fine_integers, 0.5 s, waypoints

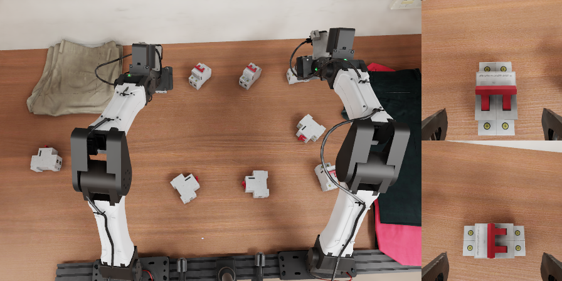R 572 -292 108, 63 8 -77, 12 -99 0, 71. L 570 182 84, 63 -4 -77, -6 -100 0, 71. Camera 28 24 904, 36 0 -93, -4 -100 -1
57237,-29152,10751,-29137,-1676,-10390,7096,56992,18233,8423,29377,-875,10462,7101

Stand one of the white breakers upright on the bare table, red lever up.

57239,-29154,10772,-29141,-1680,-10395,6984,58457,17977,4331,29378,-925,10464,6996
